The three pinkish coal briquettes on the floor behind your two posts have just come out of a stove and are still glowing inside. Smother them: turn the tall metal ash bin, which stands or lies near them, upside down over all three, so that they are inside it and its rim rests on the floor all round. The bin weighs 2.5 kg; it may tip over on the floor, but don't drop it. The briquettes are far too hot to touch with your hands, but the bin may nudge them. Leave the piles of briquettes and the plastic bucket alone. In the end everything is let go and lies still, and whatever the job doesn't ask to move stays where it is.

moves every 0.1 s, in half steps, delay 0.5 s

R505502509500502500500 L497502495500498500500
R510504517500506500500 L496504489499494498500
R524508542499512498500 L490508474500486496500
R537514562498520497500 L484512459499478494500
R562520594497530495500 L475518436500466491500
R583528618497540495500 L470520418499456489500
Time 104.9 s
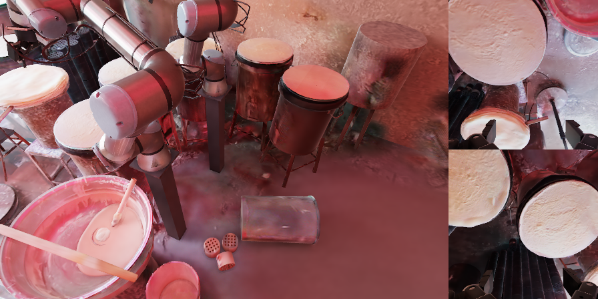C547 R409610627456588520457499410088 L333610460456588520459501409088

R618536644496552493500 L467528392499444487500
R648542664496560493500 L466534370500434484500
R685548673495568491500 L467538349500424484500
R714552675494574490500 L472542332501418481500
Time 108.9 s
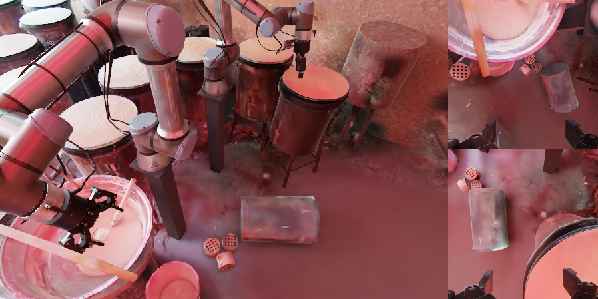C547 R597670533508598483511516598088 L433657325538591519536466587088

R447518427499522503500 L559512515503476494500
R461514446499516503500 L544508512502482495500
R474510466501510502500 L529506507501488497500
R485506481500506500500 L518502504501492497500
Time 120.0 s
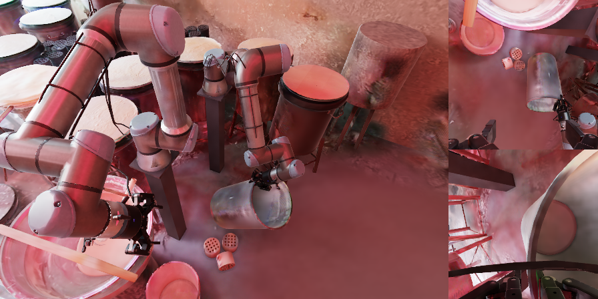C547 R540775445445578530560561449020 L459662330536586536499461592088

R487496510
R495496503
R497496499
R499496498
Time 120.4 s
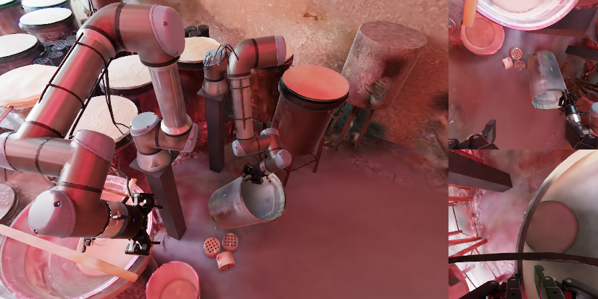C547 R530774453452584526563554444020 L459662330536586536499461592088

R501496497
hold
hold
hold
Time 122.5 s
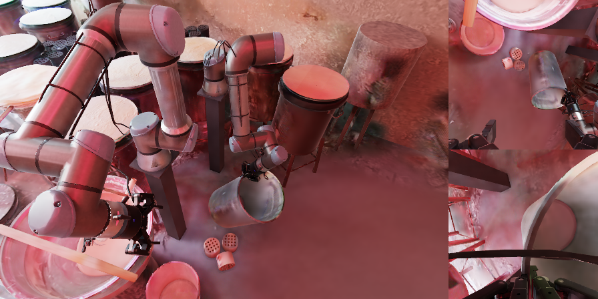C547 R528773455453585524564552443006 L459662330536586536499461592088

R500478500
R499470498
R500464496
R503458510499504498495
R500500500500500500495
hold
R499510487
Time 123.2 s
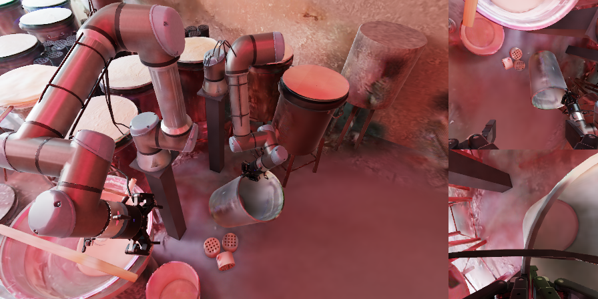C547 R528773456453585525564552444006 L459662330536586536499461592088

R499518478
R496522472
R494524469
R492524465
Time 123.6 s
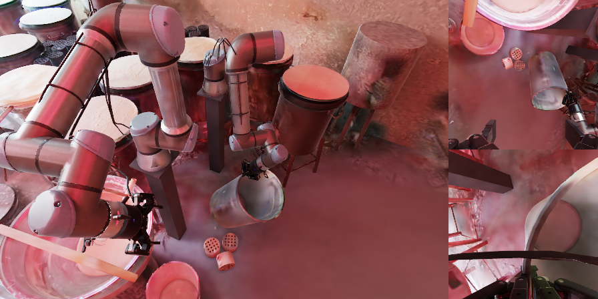C547 R528771457453584525564552444006 L459662330536586536499461592088

R496520477
R497518486
R497518486
R498514492
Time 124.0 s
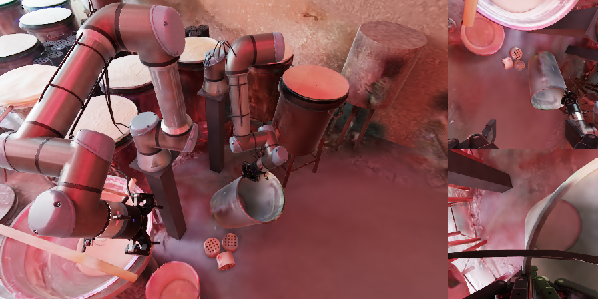C547 R528773455453584525564552444006 L459662330536586536499461592088

R497512499
R497518490
R498516492
R499516498
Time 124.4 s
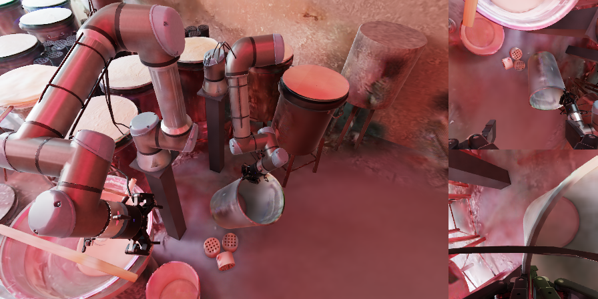C547 R527773452452584524564552444006 L459662330536586536499461592088

R500514500
R500514500
R499514503
R499514507
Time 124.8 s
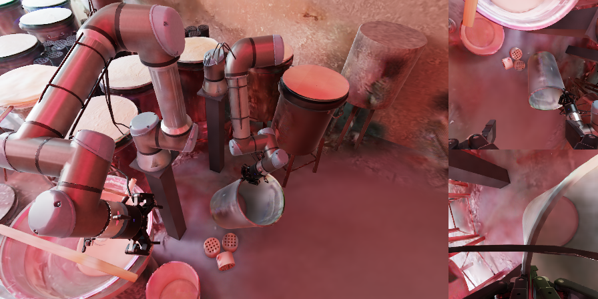C547 R527773450452584524564552443006 L459662330536586536499461592088

R501514506
R500514504
R502514503
R500514504
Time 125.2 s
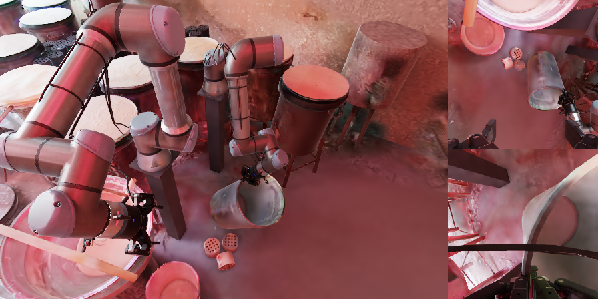C547 R527773449452584524564552443006 L459662330536586536499461592088

R499514507
R500514504
R500514504
R501514506
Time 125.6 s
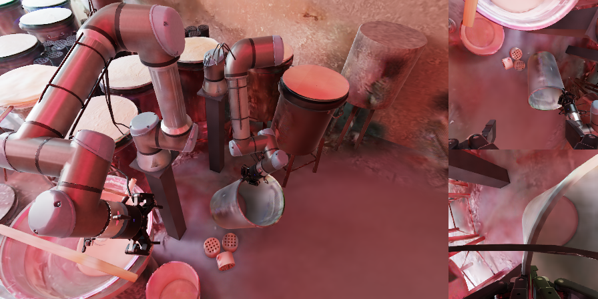C547 R527774449452584524564552444006 L459662330536586536499461592088

R500512509
R501514506
R501512506
R501512506
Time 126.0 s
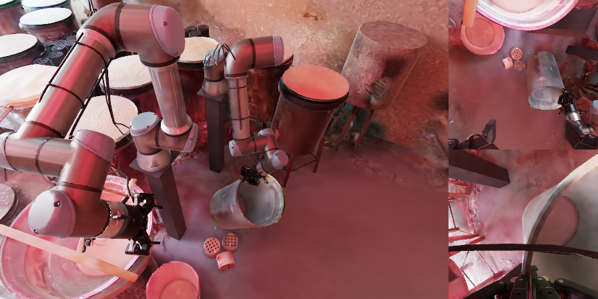C547 R527774449452584524564552444006 L459662330536586536499461592088

R502512508
R501512506
R502512503
R502512503
R500512504
R501512506
R501512506
R500512504
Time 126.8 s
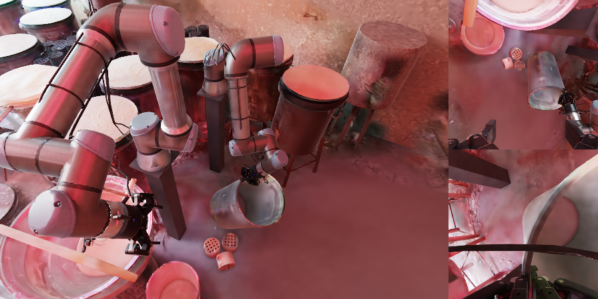C547 R527774450452584524564552444006 L459662330536586536499461592088

R502512503
R500512504
R501512506
R499512507
R501512506
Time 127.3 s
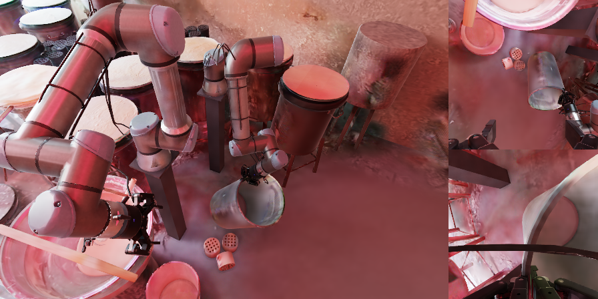C547 R527774450452584524564552444006 L459662330536586536499461592088

R502512503
R501512502
R500512504
R501512506
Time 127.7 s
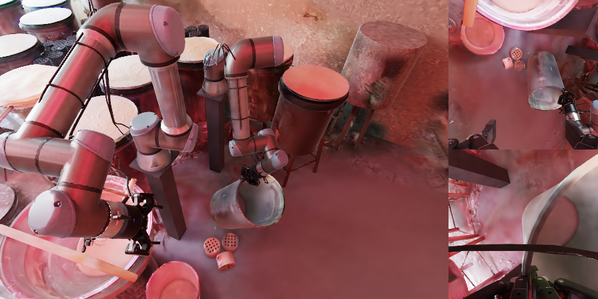C547 R527774450452584524564552444006 L459662330536586536499461592088

R501512506
R501512506
R501512506
R501512506
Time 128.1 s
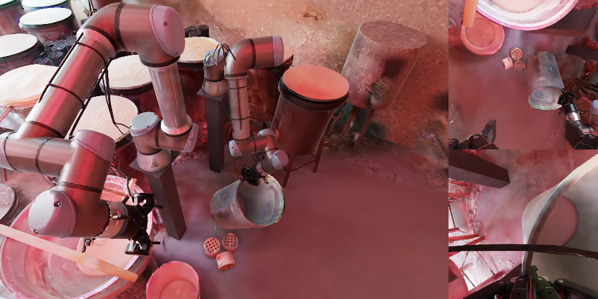C547 R527774449452584524564552444006 L459662330536586536499461592088

R501508506
R501504502
R501498502
R501492502
R502486503
R500482504
R500476500
R500472496
R499470494
R500470496
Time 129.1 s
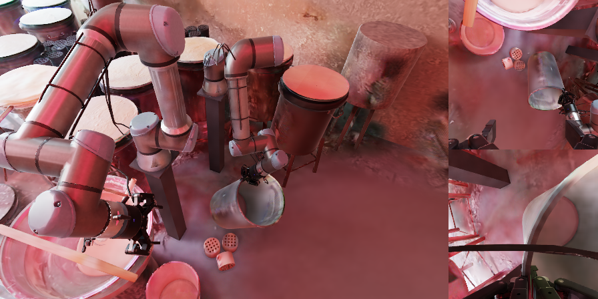C547 R527774450452584525564553444006 L459662330536586536499461592088

R498470497
R500470496
R501472506
R504474519
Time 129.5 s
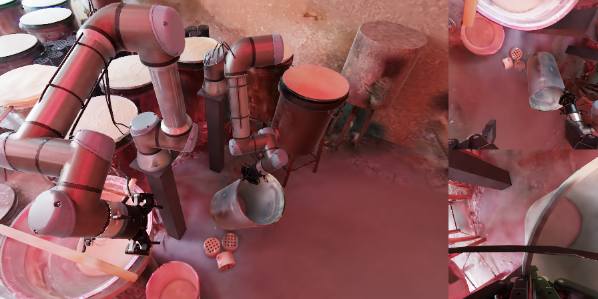C547 R527772451453584525564553444006 L459662330536586536499461592088

R507478540499506498495
R512480558499512498495
R515484579498528497495
R519486595499542498495
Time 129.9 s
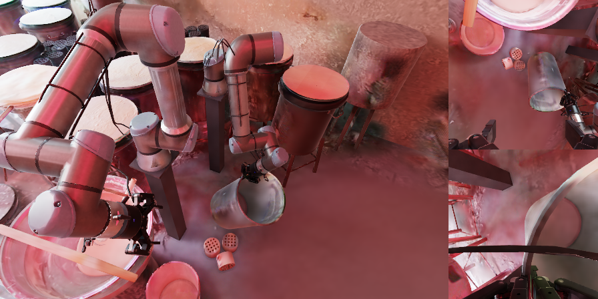C547 R527770451453584525564553444006 L459662330536586536499461592088

R521488614499558498495
R524488629499568498495
R524488645500576500495
R525488654500582500495
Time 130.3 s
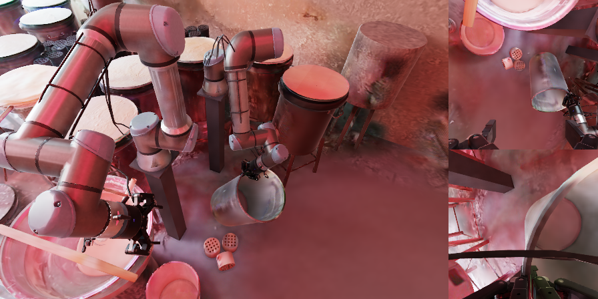C547 R527768455453584527563553443006 L459662330536586536499461592088

R525488663500580500495
R524490668500578500495
R523492671500572500495
R521494672500566500495
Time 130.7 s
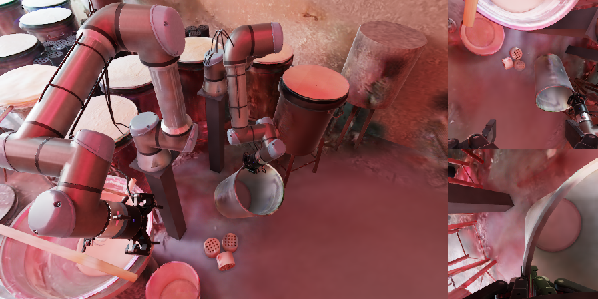C547 R530767469460585535550552431006 L459662330536586536499461592088

R521496672500562500495
R520498673500556500495
R520498673500552500495
R518500674500548500495
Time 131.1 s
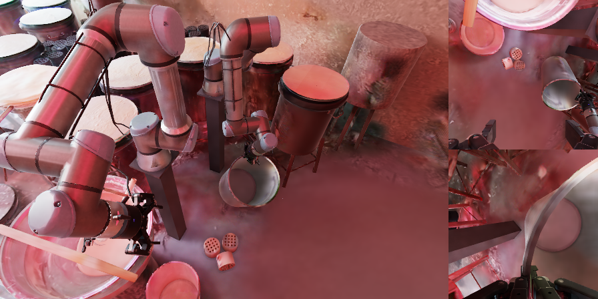C547 R533766488474585546524552418006 L459662330536586536499461592088

R516502670500542500495
R516502666499536498495
R512504656499530498495
R510506648500524500495
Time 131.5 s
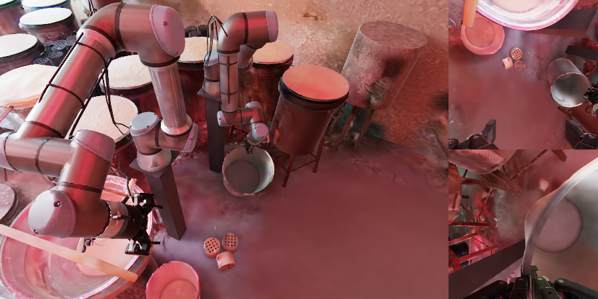C547 R535766509487585552502552415006 L459662330536586536499461592088

R510508635500516500495
R507510622500510500495
R506514604
R506516591
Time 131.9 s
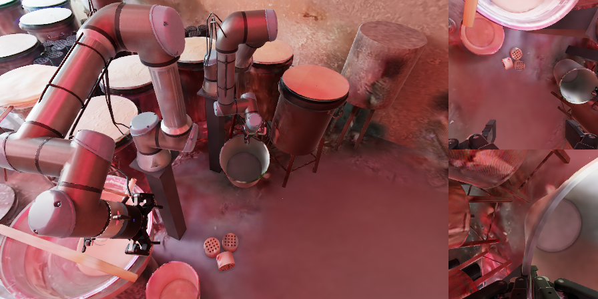C547 R537767529496585553487552416006 L459662330536586536499461592088

R505522570
R504524553
R504524535
R503520521
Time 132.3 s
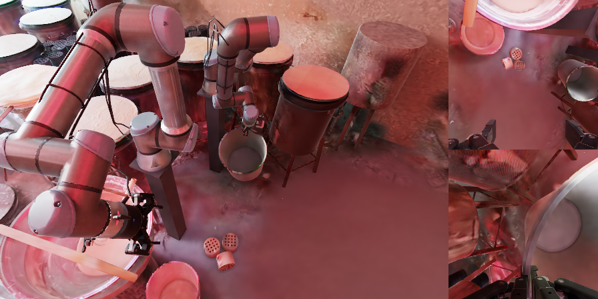C547 R538768544500585553480552417006 L459662330536586536499461592088

R502514515
R500508509
R501504506
R502500503
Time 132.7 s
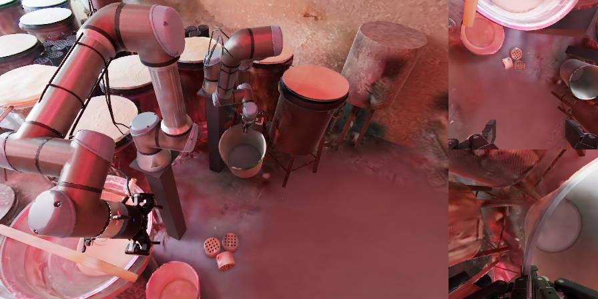C547 R538770554500585553479552417006 L459662330536586536499461592088

hold
hold
hold
hold
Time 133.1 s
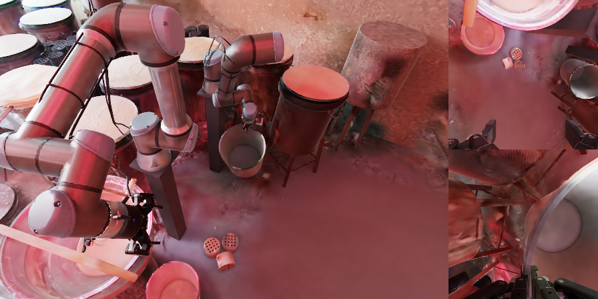C547 R538773556500585553479552417006 L459662330536586536499461592088

hold
hold
hold
hold
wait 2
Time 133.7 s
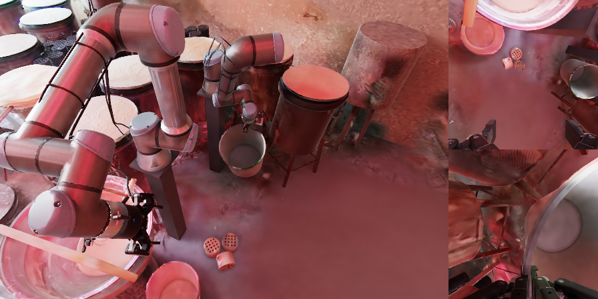C547 R538773557501585553479552417006 L459662330536586536499461592088

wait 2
R500502500500500500514
R500502500500500500512
R500502500500500500512
R500502500500500500512
R500502500500500500506
hold
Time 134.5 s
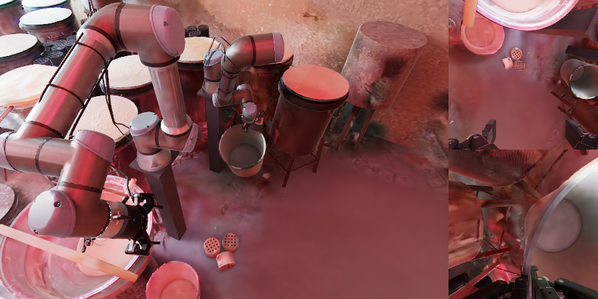C547 R538773557501585553479552417006 L459662330536586536499461592088

hold
hold
hold
hold
